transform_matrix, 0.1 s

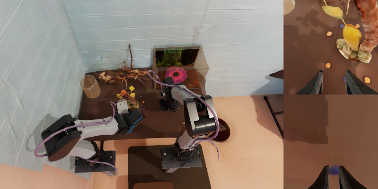R 257 -181 53, 6 6 -100, 9 -99 -5, 12. L 235 71 98, 77 14 -62, 22 -98 5, 27. Camera -166 -25 930, 52 -1 -85, -5 -100 -2
right matrix: 0.994 0.093 0.064 0.257 0.089 -0.994 0.061 -0.181 0.070 -0.055 -0.996 0.053; gripper: 0.012
left matrix: 0.600 0.216 0.770 0.235 0.172 -0.975 0.140 0.071 0.781 0.049 -0.622 0.098; gripper: 0.027

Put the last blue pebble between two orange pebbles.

right matrix: 0.926 0.264 0.271 0.227 0.253 -0.965 0.076 -0.118 0.281 -0.002 -0.960 0.058; gripper: 0.000
left matrix: 0.653 0.201 0.730 0.246 0.126 -0.980 0.157 0.150 0.747 -0.011 -0.665 0.146; gripper: 0.028
